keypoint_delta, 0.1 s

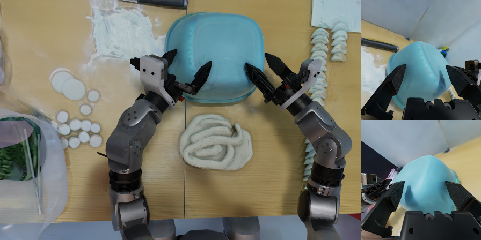R 273 726 110, -60 27 75, 70 62 34, 82. L 127 717 114, 61 24 75, 69 -63 -36, 82. Camera 854, 15 99 -1, 99 -15 0

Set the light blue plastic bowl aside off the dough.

R492532504494491491487493500 L509534503506494490511495499
